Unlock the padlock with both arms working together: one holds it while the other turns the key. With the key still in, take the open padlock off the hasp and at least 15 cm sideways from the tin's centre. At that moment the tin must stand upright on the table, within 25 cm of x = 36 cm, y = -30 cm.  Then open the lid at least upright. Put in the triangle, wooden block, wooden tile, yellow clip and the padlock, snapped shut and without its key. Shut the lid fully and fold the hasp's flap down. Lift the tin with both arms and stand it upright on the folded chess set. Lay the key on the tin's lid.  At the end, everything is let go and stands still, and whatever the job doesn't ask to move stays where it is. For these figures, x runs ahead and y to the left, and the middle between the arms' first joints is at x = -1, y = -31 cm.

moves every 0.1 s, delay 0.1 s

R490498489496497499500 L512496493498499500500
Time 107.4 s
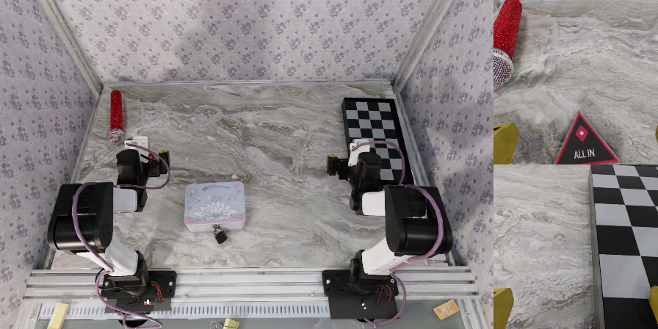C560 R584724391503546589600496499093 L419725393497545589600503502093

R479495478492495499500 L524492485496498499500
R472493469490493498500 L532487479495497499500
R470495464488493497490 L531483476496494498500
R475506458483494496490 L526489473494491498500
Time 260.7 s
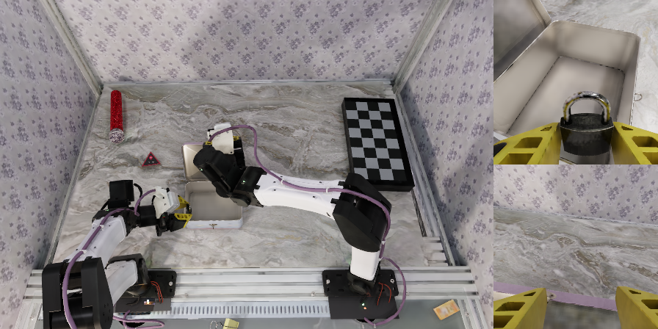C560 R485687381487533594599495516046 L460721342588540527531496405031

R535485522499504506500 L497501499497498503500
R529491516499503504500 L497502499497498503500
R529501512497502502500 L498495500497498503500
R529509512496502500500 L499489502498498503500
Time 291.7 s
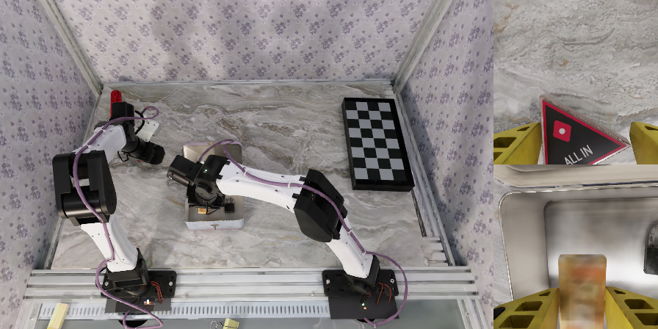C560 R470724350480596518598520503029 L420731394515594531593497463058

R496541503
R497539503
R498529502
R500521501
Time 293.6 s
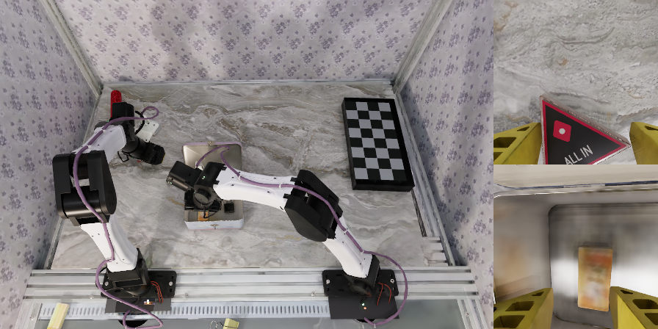C560 R467728351477595520597523504037 L421731393515594530593496464058

R517452473500489495500 L525440460498495497500
R521463464500484494500 L525445460497494497500
R521471462501482494500 L522455461495493497500
R520480465501482495500 L518464467494494498500
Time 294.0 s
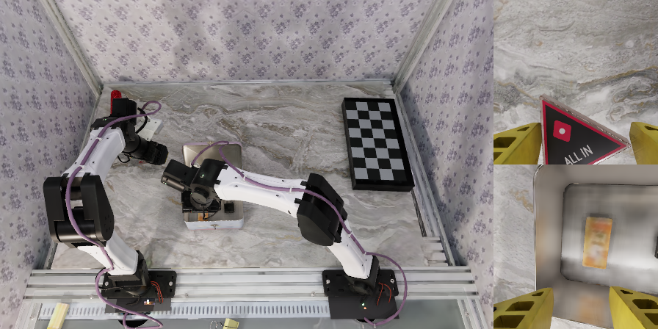C560 R467717343477596518597521512037 L428716383517594530594493467058

R523489463500481493508 L520467468495493498500
R525496460500480492508 L523467468497493498500
R523498463500481493505 L522470470498493498500
R522498462500481494508 L524476470498493497500
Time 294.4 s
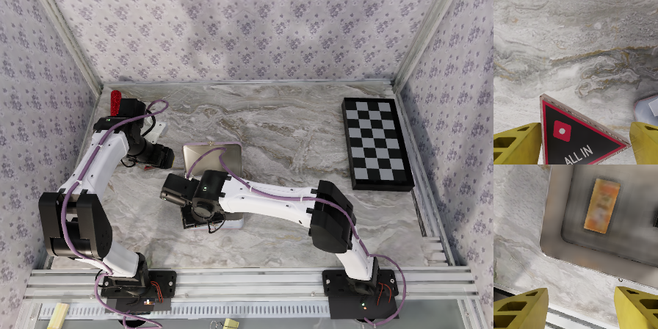C560 R469714332477596516594517529044 L435709374518595526595490472058

R521497462500480495507 L526483469497491497500
R520497465500481495500 L526488470497492497500
R519497463500481495508 L529494468496491497500
R519497463500480495508 L529499468496490498500
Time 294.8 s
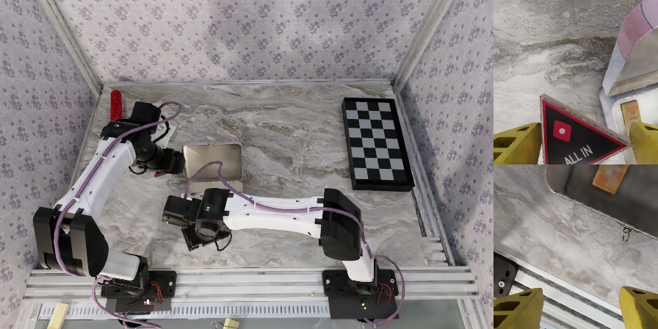C560 R472715322479597513589513543051 L444705368520595525596487476058

R521498464500481495500 L529501470496490498500
R522498464500481495508 L530502474496489498500
R522498464500481495508 L530503478497488498500
R521498465500481495500 L531504480497489498500
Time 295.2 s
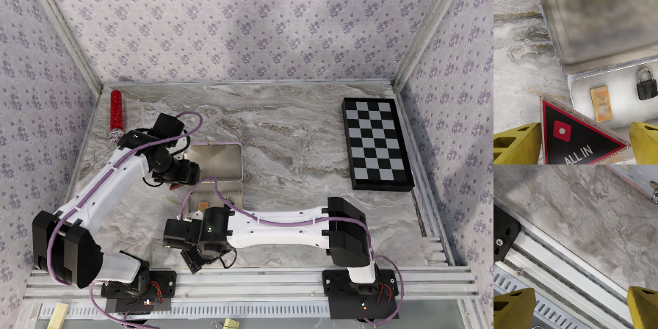C560 R474715308480597510579510560064 L456707358520596520597483483058

R522499464500481494506 L533505483498489497500
R523500464500480494506 L535506487499489497500
R524500465500481493500 L535508490499489497500
R526500463500480493500 L533510493499489497500
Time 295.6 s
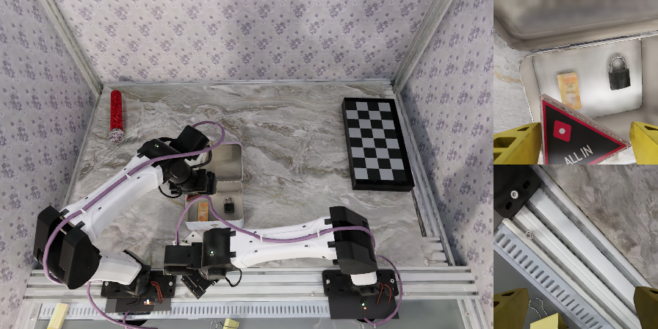C560 R475716296481598508567507574072 L468710350521596518598481489058

R526499461500479493500 L529510495499489498500
R525499468500481493500 L522506498500491498500
R525499469500481493500 L517504500501493499500
R524500472500483493500 L512501502501494499500
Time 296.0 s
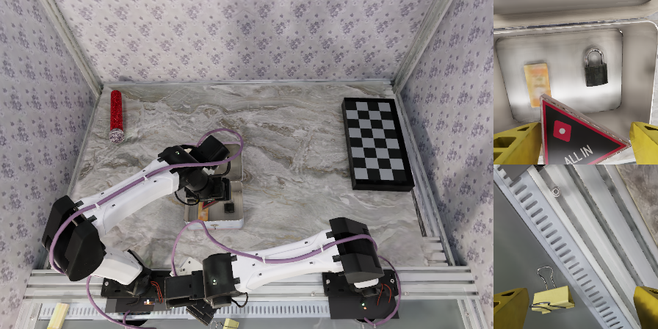C560 R478717283483598505552504585072 L477713347521596516598479497058

R524500473500484493500 L510500503502496499500
R522500478500486494500 L508499503502497499500
R520500484500488494500 L506497504
R518500488500490494500 L504497503
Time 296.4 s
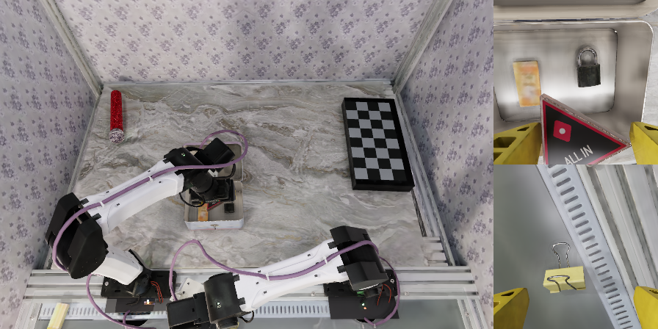C560 R480717273484599504539503592072 L479714346522596516598478501058

R518500489500491494500 L502498503
R517501489500492494500 L502498503
R515501491500492494500 L502498503
R514501494499494494500 L502498503
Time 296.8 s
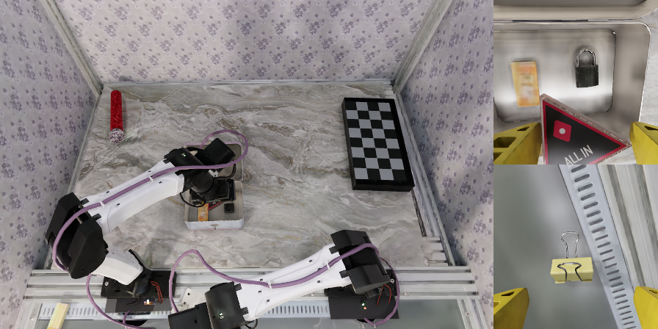C560 R482717269485599504533502594072 L479714347522596517597478502058

R513501495499494494500 L502498503
R513501493499494494500 L502498503
R513501491499493494500 L501498502
R512501492499494495500 L502497502
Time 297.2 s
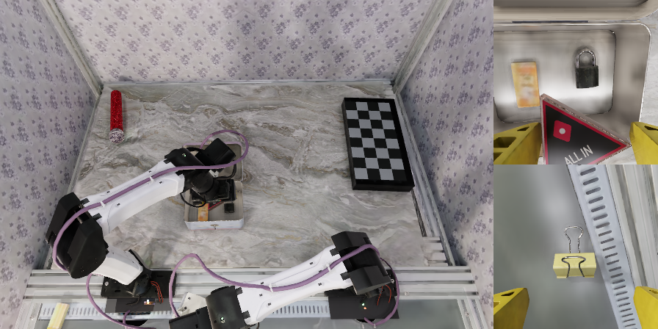C560 R483717267486599504530501595072 L479715347521596517598478502058

R510502496499495495500 L502497502
R510502499499497495500 L501497502
R510502499499497495500 L501497502
R510502499499497495500 L501497502
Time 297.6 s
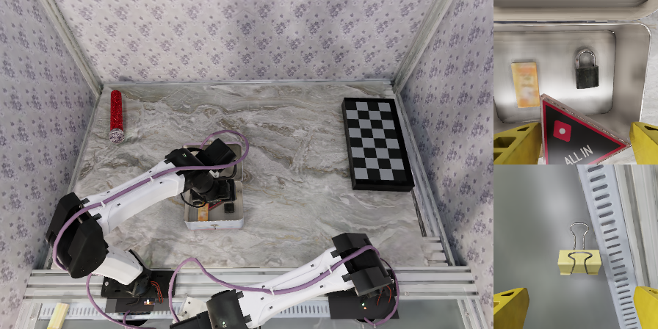C560 R483717266486599503528501596072 L479715347521596517598478501058

R510502499499497495500 L501497502
R510502499499497495500 L501497502
R510502499499497495500 L501497502
R510502499499497495500 L502497502
R509502500500498495500 L502497502
R507502500500498496500 L502497502
R504501500 L502497502
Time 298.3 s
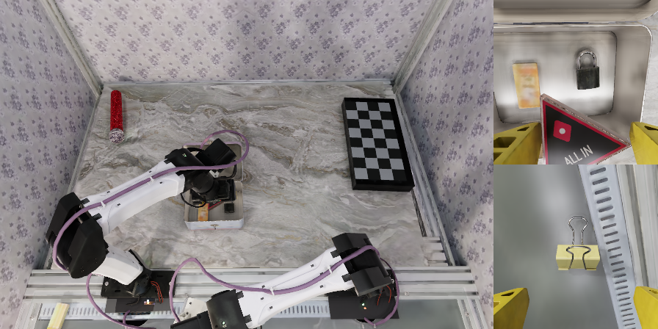C560 R484717266488599503526500596072 L479715347521596518598479502058

R502501499 L502497502
L502497501
L501498501
hold
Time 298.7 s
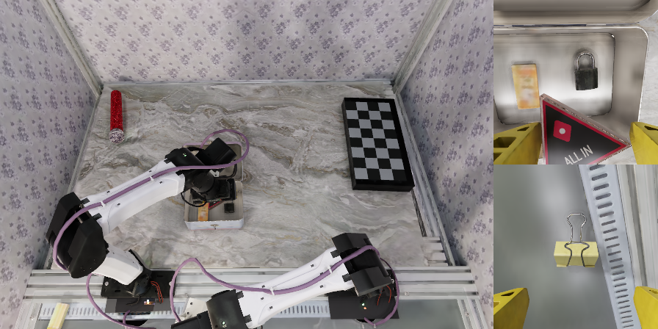C560 R485717266490599503526500597072 L480714347521596518598478501058

hold
hold
R500502500
R500502500
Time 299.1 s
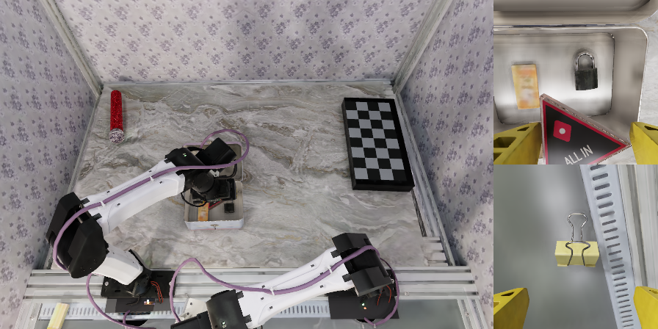C560 R485717266490599503525500597072 L480714347521596518598478501058

hold
hold
hold
R501515499500501500500 L502512501
R502529498 L504524502
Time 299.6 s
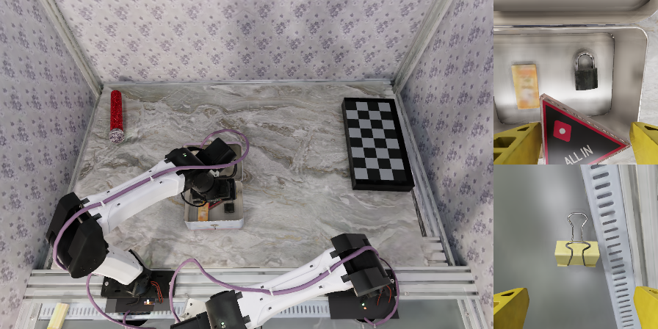C560 R485717266490599503525500597072 L480714347521596518598478501058

R502540498500502500500 L503535502
R500544497499503501500 L501544499
R495538496499503503500 L500542499
R492531495498503505500 L501538500
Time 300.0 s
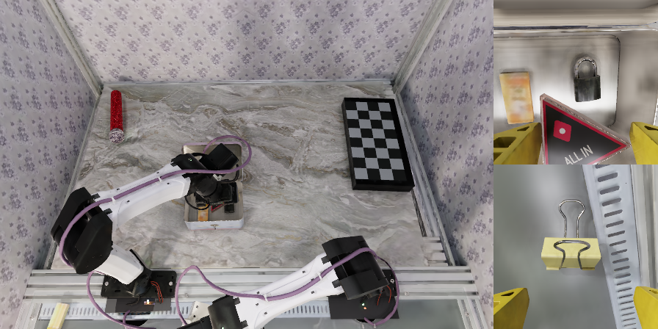C560 R488728266495600505524497597072 L481722348521596518598478501058

R491526496498503506500 L500534500
R492525497498503505500 L499532499
R493525498499503504500 L499524498
R494525498499503504500 L498516498
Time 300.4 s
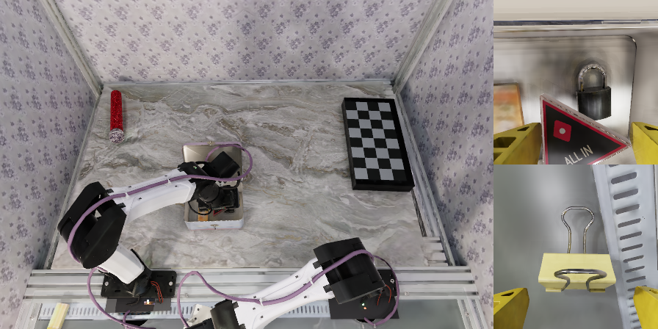C560 R488734265493600504524498597072 L481731349522596519598478501058

R495519499499503503500 L498510497499499501514
R496512499499503503500 L496509495499499501508
R496507499499503503500 L494510494498499502500
R497506500499503503500 L494510494498499502500
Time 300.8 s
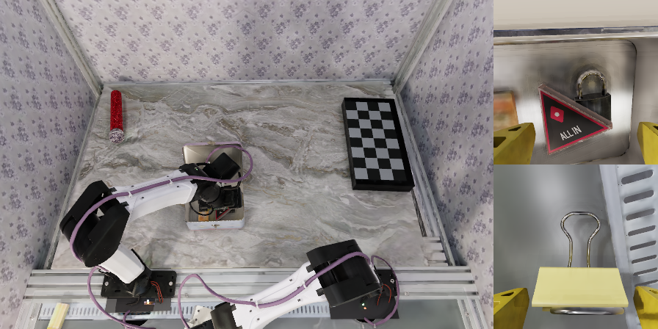C560 R487738265493600504524498597072 L482732350523595520597477501068

R498506500499503503500 L494510493497499502500
R498506500499503502500 L493510493497499502500
R499506500499503502500 L494510493497499502500
R499506500499503502500 L493510493497499502500
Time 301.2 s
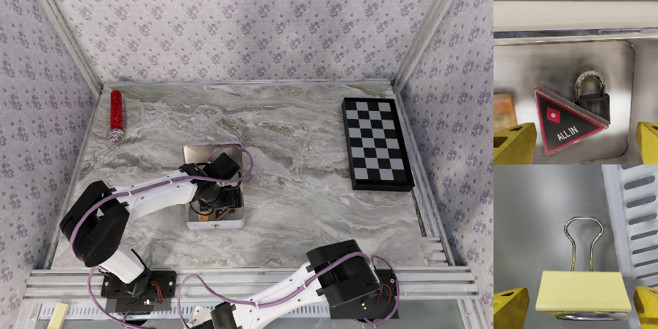C560 R487739265492600503525499597072 L483732350523595520597477501066

R499505500499503502500 L493510493497499502500
R499505500499503502500 L493495493497499502500
R499505501499503502500 L492480494497499502500
R499505500499503502500 L492472495498499502500
R499505501500503502500 L489462498498498501500
R499505501500503502500 L483458499498497502500
R499505501499503502500 L480463498497497503500
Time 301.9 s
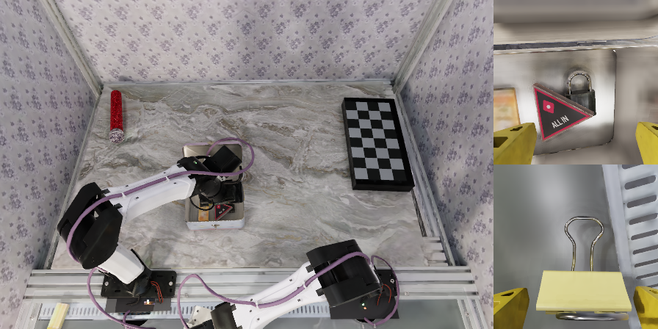C560 R487739265492600503525499597072 L484724351524595521597476501066

R499505500499503502494 L471466501496496503500
R499505500499503502494 L464469503496495504500
R499505500499503502488 L463470504496496504500
R499505500500503502488 L461472505496496503500
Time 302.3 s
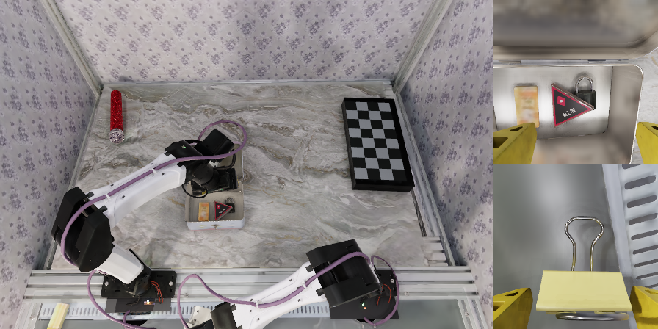C560 R487739265492600503525499597064 L478713355521595522597477507066

R499505500500503502488 L459475505496496503500
R499504501500503502488 L456477505495496503500
R499504501500502502488 L456480503495496502500
R499504501500502502488 L455483502496496501500
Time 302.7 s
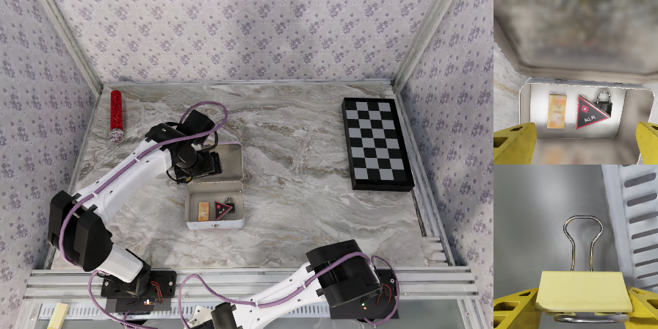C560 R487739265492600503525499597051 L467705362517596524597479515066

R499504501500502501494 L455486500495496501500
R499504500499502501494 L469489495496499500500
R500504500499502501494 L470490494497499499500
R499504501500502502504 L467492493496498499500
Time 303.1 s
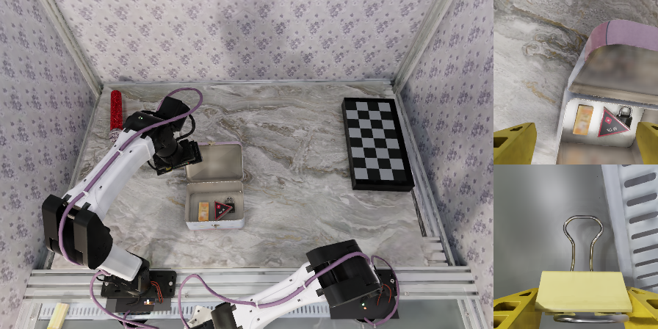C560 R487739265492600503525499597051 L454701366512596524596482523066

R499504501 L458491495496495499500
R499497501 L456493493497495499504
R499490501 L458495490497495498500
R499483500 L458498487497496498500
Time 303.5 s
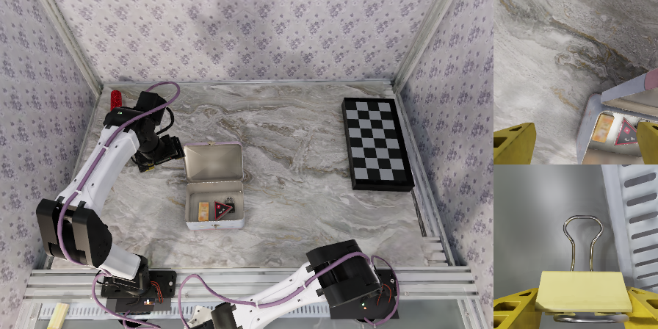C560 R487739265492600503525499597051 L440700368508597523593485532068

R498479500499502502500 L459502484497496498500
R498475500499502502500 L460506480496496498500
R499473500499502502500 L462510477496496498500
R500476501500502502500 L477509479496499497500
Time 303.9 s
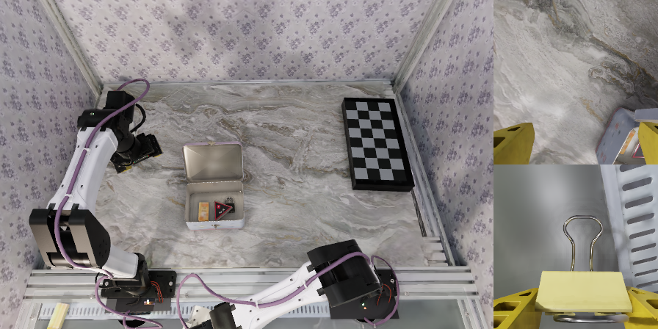C560 R486737265492600503526499597051 L424699367504597525590486542069

R500478501499502502500 L478510478496498497506
R500478501499502503500 L476510476497498497506
R500477501499502503500 L466513472496495497500
R499478501499502504500 L478510477497497497500
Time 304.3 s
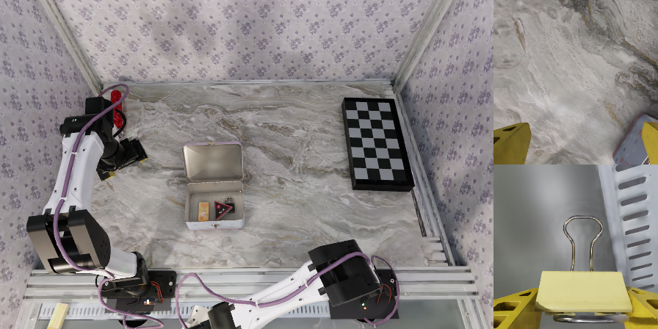C560 R487736265494600504526498597051 L413702363501597522587488548075

R498478500499502504500 L481509476498498496500
R498480500499502504500 L480510474498497496500
R498481500499502504500 L472512469499495497500
R498481501499502504500 L482509476499497497500
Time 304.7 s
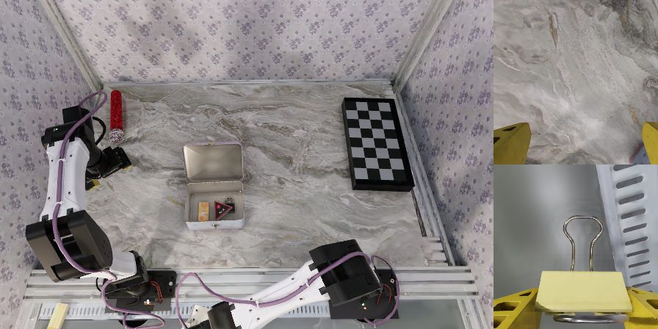C560 R487735265494600504526498597051 L403704356499598520583490555075

R498481501499502504500 L485510475500498497505
R498481501499502504500 L483510473500497497505
R498481500499502504500 L476512466500494498500
R498481500499502504500 L486509475501497498500
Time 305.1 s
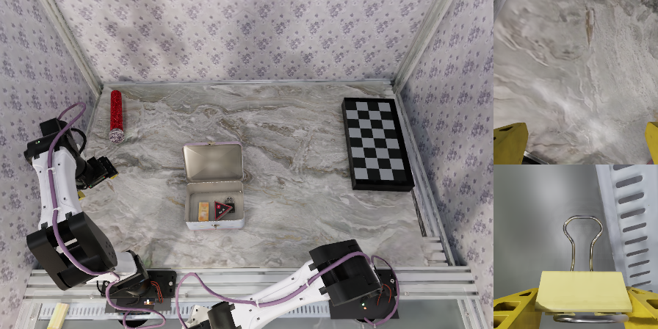C560 R487735265494600504526498597051 L394706349497598518578491562079

R498483500499502504500 L489510475501498498500
R498487500499501503500 L488511471501497498500
R499490501 L482513463501494498500
R499490501 L491510473501497498500
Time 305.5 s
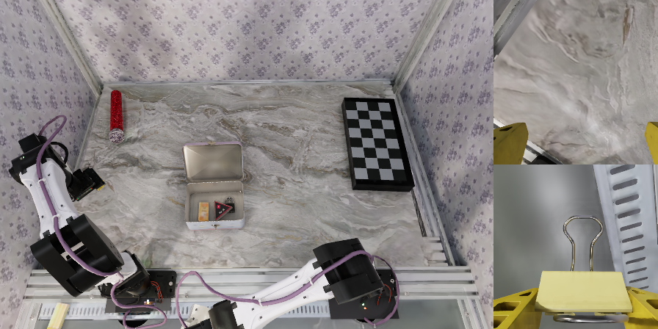C560 R486733265492600503526499596051 L386708340494598517573492568079

R499490501 L494510473502498498506
R499490501 L494511470502498498506
R499490501 L491513460501495498500
R499491501 L496510472502497498500
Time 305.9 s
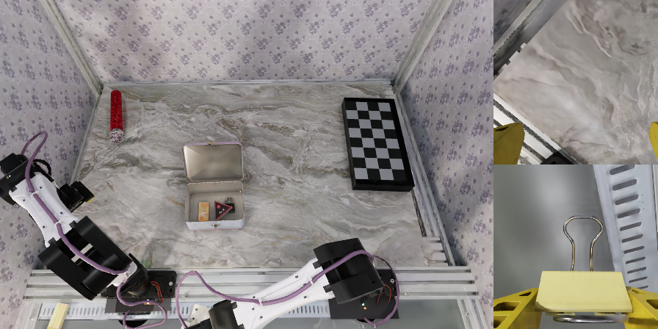C560 R486732265492600503526499596051 L381710330491598516567494574084

R499493501 L500511473502498498500
R500497501 L501512469502497498500
L499514460502494498500
L503511473503498498500
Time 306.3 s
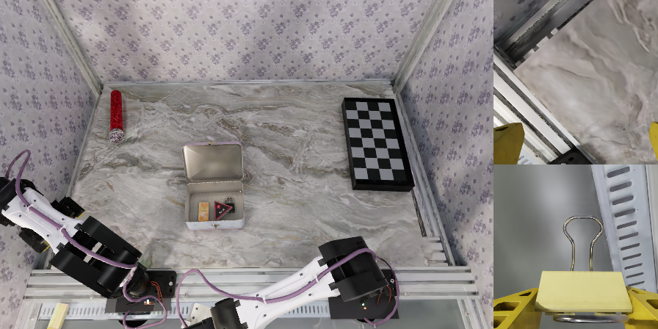C560 R486730265491600503527500596051 L377712319489598514560495580084

L505511475503499498500
L506512472503498499500
L505514462503495499500
L507512474504498499500
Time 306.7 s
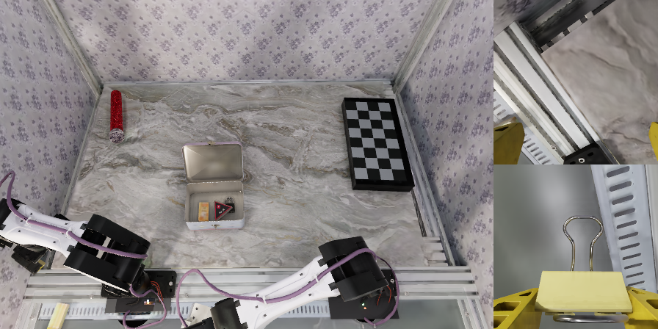C560 R486730265491600503527500596051 L375714307487598512553497585084

L507512477504499499500
L507513475504498500500
L507514465504495500500
L508512477504498500500
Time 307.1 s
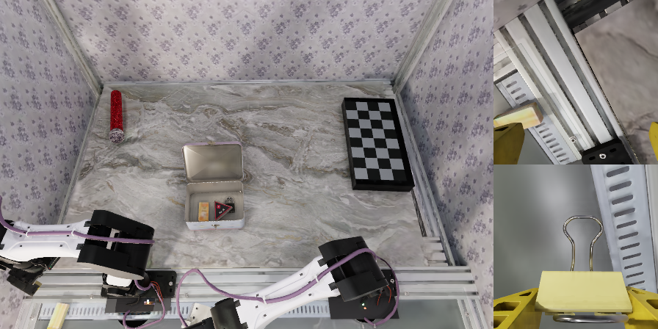C560 R486730265491600503527500596051 L375717295486599510545498589084

L507512479505499501500
L507513477505498501500
L507514472505495501500
L506513479504497501500
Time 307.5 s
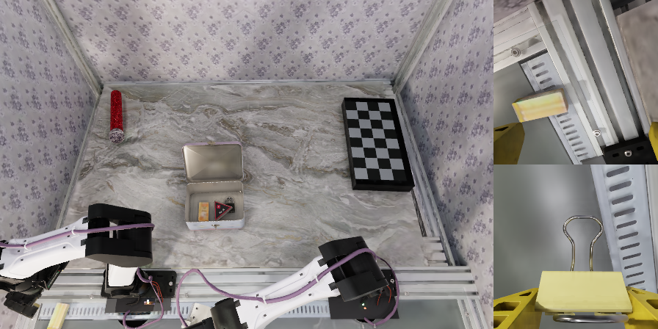C560 R486730265491600503527500596051 L375719283484598507536499593084

L505513487505500501500
L505514491506500500500
L505514492506500500500
L505513495506500500500
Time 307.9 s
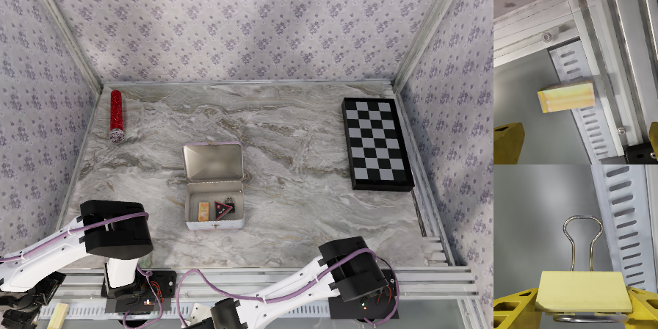C560 R486730265491600503527500596051 L375720275481598505531501595084

L505512498506500500500
L505511502506501500500
L506511503506501500500
L506511503507500500500
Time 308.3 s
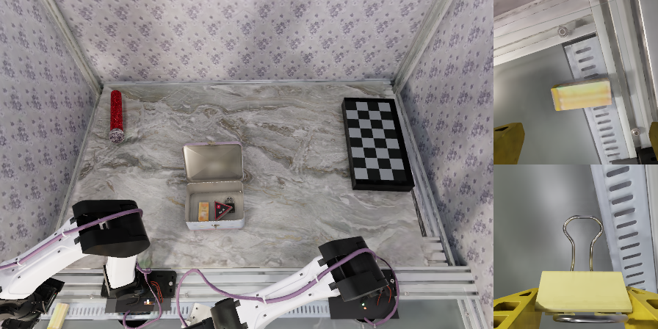C560 R486730265491600503527500596051 L375721271481598504529502596084

L506511502507500500500
L506512503507500500500
L505511506506501500500
L505510509506501500500
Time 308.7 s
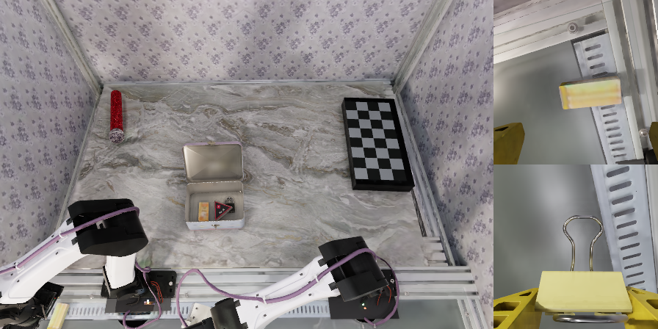C560 R486730265491600503527500596051 L375722268480598504527502596084

L505509510507501499500
L506509510507501499500
L506509510507501499500
L506508510507501500500
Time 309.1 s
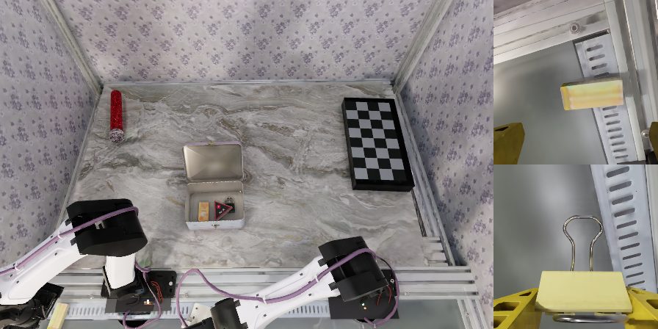C560 R486730265491600503527500596051 L375722268480598504527502596084

L506508510507501500500
L506508510507501500500
L506508511507502500500
L506508511506502499500
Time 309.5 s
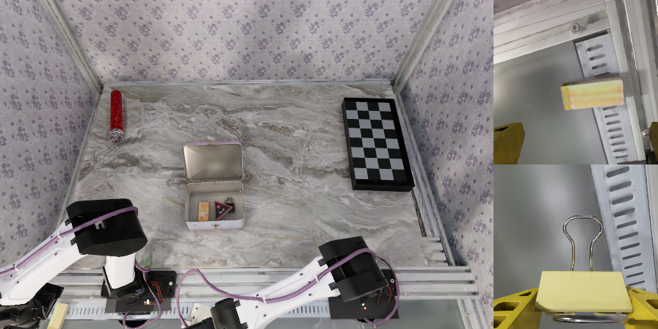C560 R486730265491600503527500596051 L375722268480598504526501596084

L505507510505501499500
L504505509505501500500
L504505508505501500500
L504505509505501500500
L504505508505501500500
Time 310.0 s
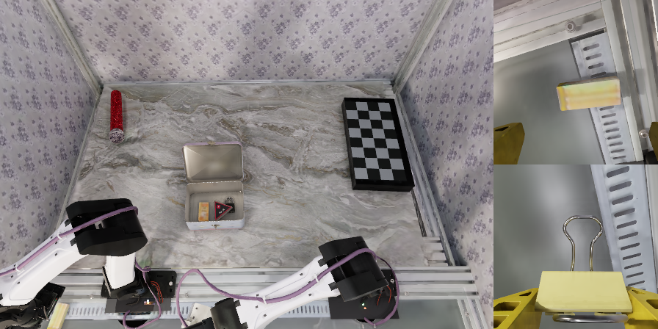C560 R486730265491600503527500596051 L376723268480598506527500596084

L504505508504501499500
L504505508504501499500
L504505508504501499500
L504505508504501500500
L504505508504501499500
L504504507504501500500
L503503506504501500500
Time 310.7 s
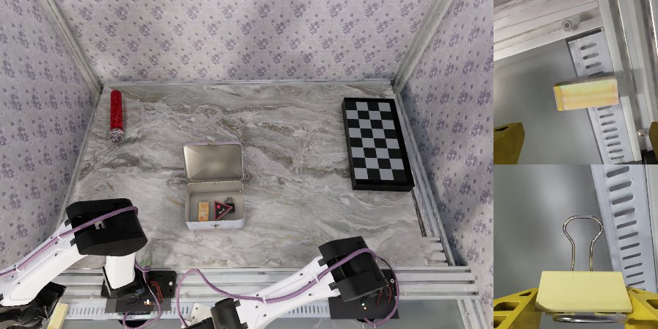C560 R486730265491600503527500596051 L376723269480598506527499596084

L503503506503501500500
L503503506503501500500
L503503505503500500500
R496497514500506501500 L500512505503497500500
R493493528500512502500 L498521504503494500500
